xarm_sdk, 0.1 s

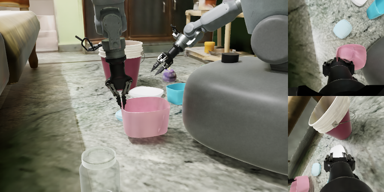R 593 -138 119, 42 56 -72, 13 -82 -56, 49. L 309 344 112, -5 -8 -100, -56 -82 10, 5. Camera -342 909 448, 66 -68 -32, -72 -70 0
right.set_servo_cartesian([593.3, -137.8, 119.4, -141.8, -24.4, -8.7])
right.set_gripper_position(429)
left.set_servo_cartesian([309.3, 343.8, 111.8, 174.3, -0.2, -34.0])
left.set_gripper_position(40)

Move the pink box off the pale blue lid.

right.set_servo_cartesian([593.0, -137.7, 119.2, -141.8, -24.4, -8.7])
right.set_gripper_position(423)
left.set_servo_cartesian([306.0, 347.8, 105.2, 174.5, -0.3, -34.3])
left.set_gripper_position(0)
